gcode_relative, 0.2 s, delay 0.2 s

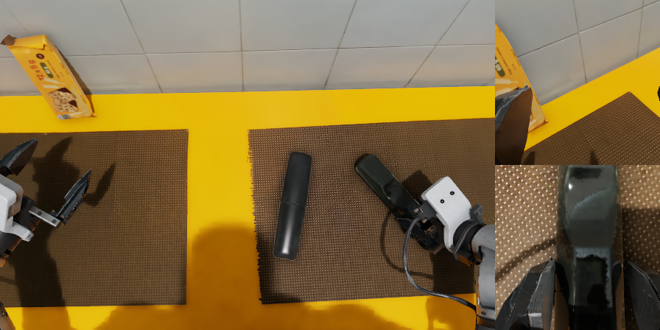R 246 -278 21, 43 37 -82, 61 -79 -3, 47. L 286 254 183, 87 -43 -23, -46 -88 -11, 79. Camera 149 0 701, 25 0 -97, 1 -100 0

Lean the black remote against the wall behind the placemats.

T1 G91 G1 X9.1 Y53.4 Z18.4 A13.5 B0.8 C5.2 S0.2
T2 G91 G1 X-1.3 Y-33.5 Z-10.7 A-11.8 B1.6 C-8.8 S79.8
